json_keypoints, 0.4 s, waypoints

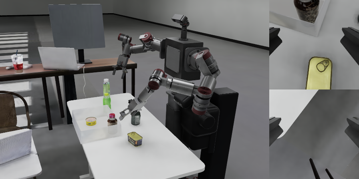R 320 -476 156, 32 -3 -95, 62 -75 23, 82. L 504 329 157, 25 -59 -77, -93 -37 -2, 77. Camera 939 1676 853, -32 -88 -34, -94 34 0
{"right": {"points": [281.8, -472.9, 269.5, 288.6, -438.3, 144.0, 352.0, -514.3, 167.7]}, "left": {"points": [474.6, 399.7, 248.8, 459.3, 310.7, 155.9, 549.7, 346.6, 157.6]}}

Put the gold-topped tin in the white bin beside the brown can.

{"right": {"points": [281.8, -472.9, 269.5, 288.6, -438.3, 144.0, 351.9, -514.3, 167.7]}, "left": {"points": [442.8, 481.9, 199.5, 411.4, 402.5, 101.0, 510.3, 428.3, 101.6]}}
